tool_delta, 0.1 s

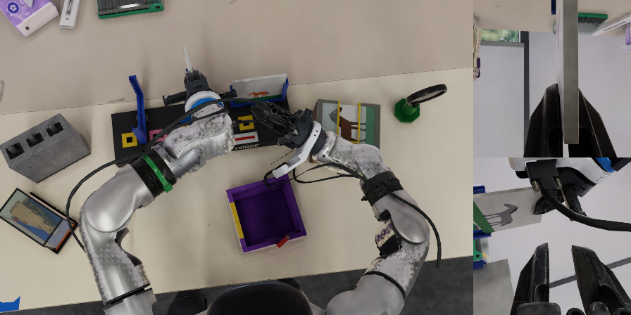R 39 770 313, -86 -28 42, 29 -96 -4, 19. L -77 760 371, -25 50 83, -95 1 -30, 5. Camera 958, 0 96 28, 100 0 0

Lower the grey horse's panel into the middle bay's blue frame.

R500500500500500500502 L505499502500501501495
